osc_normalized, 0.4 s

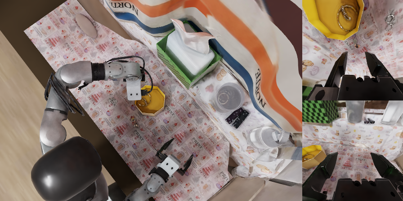R 304 -125 122, 94 21 -28, 21 -98 0, 82. L 328 193 86, 7 8 -99, -83 56 -1, 44. Camera 214 -62 1072, 11 15 -98, 80 -60 0

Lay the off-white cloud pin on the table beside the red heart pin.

[0.000, 0.000, 0.000, 0.000, 0.000, 0.000, -1.00, -0.235, -0.113, 0.210, -0.001, 0.007, -0.006, -0.99]
